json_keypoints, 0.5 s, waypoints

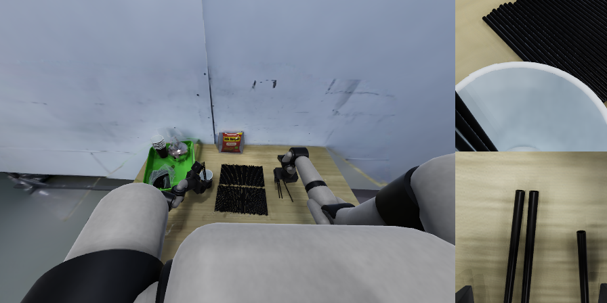R 501 -225 22, 12 1 -99, 3 -100 -1, 58. L 483 176 68, 64 -58 -49, -67 -74 1, 65. Base. Camera 65 61 699, 69 1 -72, 2 -100 0
{"right": {"points": [487.0, -226.8, 141.5, 499.8, -185.9, 22.7, 502.0, -264.3, 21.9]}, "left": {"points": [406.1, 246.1, 127.3, 454.8, 144.3, 68.4, 511.8, 207.5, 67.7]}, "base": [0.0, 0.0, 0.000]}

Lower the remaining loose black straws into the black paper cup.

{"right": {"points": [488.5, -229.0, 139.6, 501.3, -188.4, 20.5, 503.2, -268.5, 20.3]}, "left": {"points": [406.1, 246.1, 127.2, 454.9, 144.4, 68.3, 511.5, 207.2, 67.5]}}
